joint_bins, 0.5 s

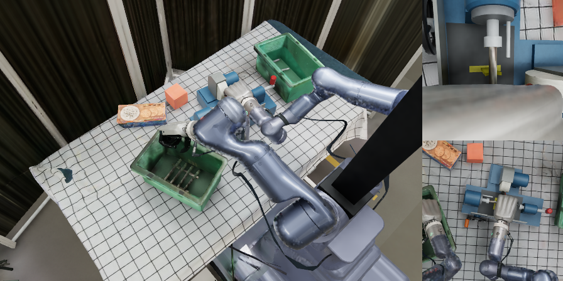R joints 90 -109 28 -67 12 89 -73, 514 -68 112, 26 12 -96, 96 -18 24, 29, tips -13 94 119, -28 118 143, -27 72 89, -41 85 76, -54 84 63. L joints -100 -69 3 -98 -49 62 73, 456 236 163, -20 13 -97, 98 12 -19, 26, tips 1 99 113, 18 123 136, 22 85 85, 38 88 75, 62 88 84. Camera -26 490 1081, 41 -34 -85, -63 -77 0

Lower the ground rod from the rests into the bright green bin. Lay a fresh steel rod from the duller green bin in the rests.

128 128 128 127 128 128 128 66 128 128 128 128 128 128 128 128 128 128 128 128 128 128 128 144 131 126 144 119 116 122 59 128 128 128 128 128 128 128 128 128 128 128 128 128 128 128
